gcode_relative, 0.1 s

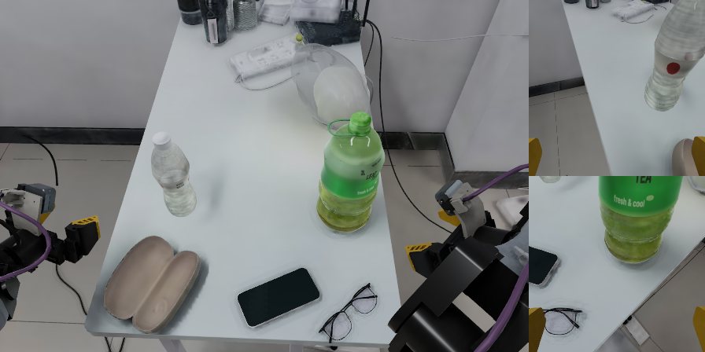R 283 -358 176, 56 60 -57, 72 -69 -2, 93. L 310 271 167, 89 -32 -33, -33 -94 4, 92. Camera -109 -119 806, 63 5 -78, 5 -100 -3

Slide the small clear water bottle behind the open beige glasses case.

T1 G91 G1 X0.0 Y0.0 Z0.0 A0.0 B0.0 C0.0 S92.8
T2 G91 G1 X0.0 Y0.0 Z0.0 A0.0 B0.0 C0.0 S92.9
